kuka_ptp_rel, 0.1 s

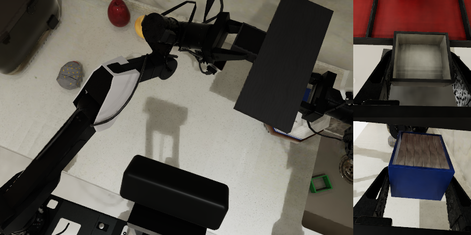R joints 1 111 -70 -45 81 -14, 444 -160 276, 12 99 -4, 99 -13 -1, 58. L joints -28 148 -130 -74 -66 145, 469 -48 344, -11 -91 41, 99 -12 -2, 58. Camera 156 0 781, 27 8 -96, 32 -95 1

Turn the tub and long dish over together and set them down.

R: PTP_REL {A1 0.35, A2 -0.05, A3 -0.18, A4 -1.49, A5 -0.27, A6 2.01}
R: GRIP(43.8)
L: PTP_REL {A1 0.08, A2 0.41, A3 -0.24, A4 -0.17, A5 0.03, A6 -0.17}
L: GRIP(44.2)
